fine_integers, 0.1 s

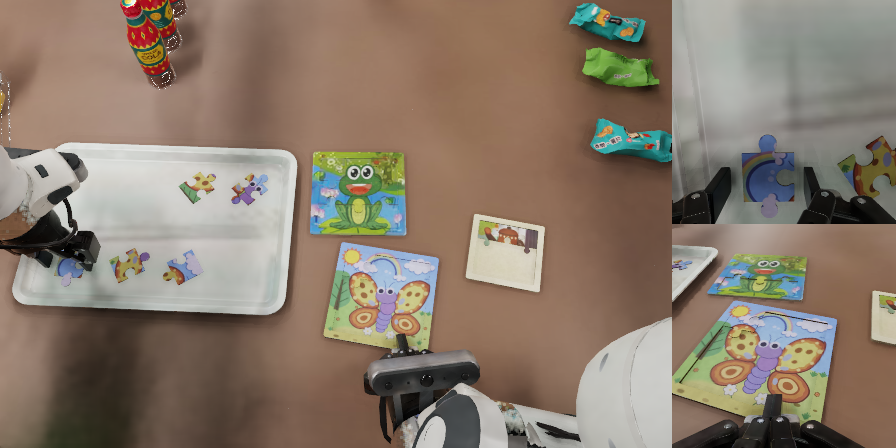R 216 -86 20, 76 11 -64, 14 -99 -1, 0. L 327 416 14, -1 0 -100, -6 -100 0, 61. Camera 8 -14 861, 42 3 -91, 4 -100 -1
21578,-8557,1993,-27816,-1912,-12989,0,32680,41578,1413,31381,-891,-129,6096

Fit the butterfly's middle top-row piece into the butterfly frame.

21209,-9065,208,-27981,-1793,-12967,0,32748,41475,1496,31388,-922,-117,6152
